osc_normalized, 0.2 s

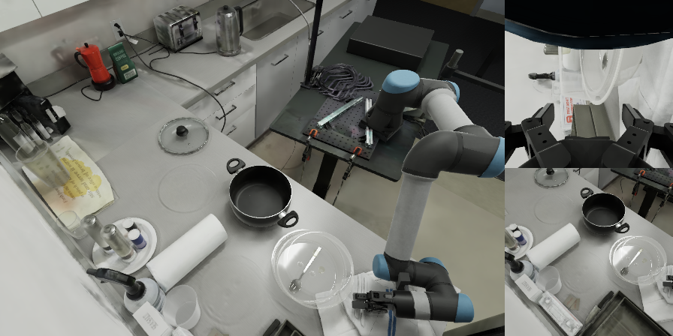R 704 348 93, 61 -76 -23, -15 18 -97, 80. Camera 1086 293 1048, -43 -44 -79, -72 69 0

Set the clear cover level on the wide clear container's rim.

[0.001, -0.001, -0.002, 0.000, 0.000, 0.000, -0.89]
